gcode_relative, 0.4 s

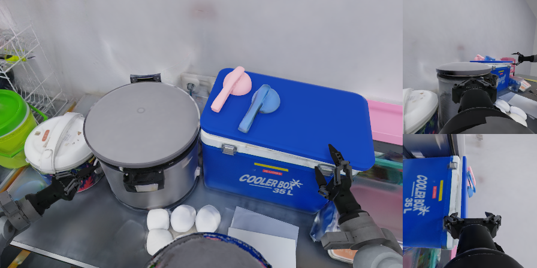R 506 -209 411, 92 40 0, 0 0 100, 102. L 353 424 313, 85 -52 -1, -52 -85 0, 0. Camera -6 2 1027, 62 16 -77, 27 -96 2

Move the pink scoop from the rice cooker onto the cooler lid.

T1 G91 G1 X5.9 Y2.9 Z-3.4 A0.0 B-0.1 C0.4 S101.8
T2 G91 G1 X1.0 Y0.1 Z-0.7 A-0.1 B0.1 C0.1 S0.0
